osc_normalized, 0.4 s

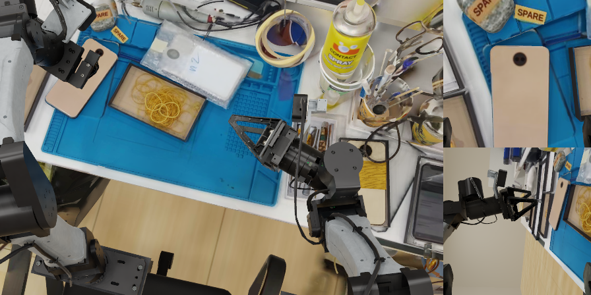R 284 15 168, 30 95 -7, 11 -10 -99, 98. L 359 351 103, 31 -9 -95, -32 -95 -1, 98. Camera 57 -7 1053, 20 5 -98, 24 -97 0

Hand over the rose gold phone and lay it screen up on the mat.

[0.049, 0.075, -0.007, 0.084, 0.052, 0.100, -1.00, 0.002, 0.001, -0.001, 0.000, 0.000, 0.000, -1.00]
